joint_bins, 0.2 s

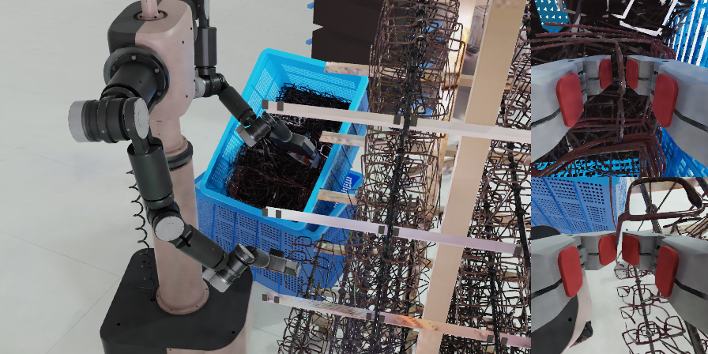R joints -83 91 -118 33 -95 29 -119, 385 -87 490, 25 65 -72, 94 -34 2, 9. L joints -91 -106 124 -55 56 77 -118, 444 472 546, 36 55 -75, 86 -51 3, 25. Camera 448 -1503 1821, -8 82 -56, 100 10 0

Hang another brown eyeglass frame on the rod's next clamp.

128 128 128 128 128 128 128 20 128 128 128 128 128 128 128 70
